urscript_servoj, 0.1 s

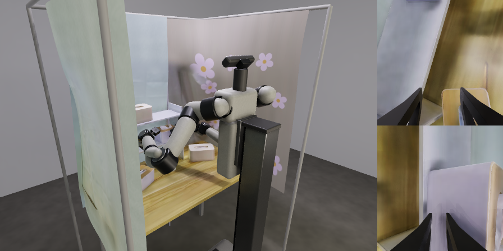R joints 24 0 -19 -128 -87 -6 -58, 496 9 212, 68 42 -60, 65 3 76, 15. L joints 19 61 10 -135 -3 19 -47, 452 213 211, 52 -47 -71, -85 -30 -43, 43. Camera -629 809 795, 72 -60 -34, -64 -77 0
servoj([0.4178, 0.0028, -0.3375, -2.2268, -1.5125, -0.1047, -1.0084]) # right
rq_move(212) # right
servoj([0.3374, 1.0651, 0.1753, -2.3528, -0.0442, 0.3346, -0.8152]) # left
rq_move(134) # left

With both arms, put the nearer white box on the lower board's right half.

servoj([0.3550, -0.0285, -0.3057, -2.1542, -1.4808, -0.1203, -0.9911]) # right
rq_move(209) # right
servoj([0.2943, 1.0743, 0.0643, -2.4202, -0.1358, 0.5794, -0.8075]) # left
rq_move(131) # left
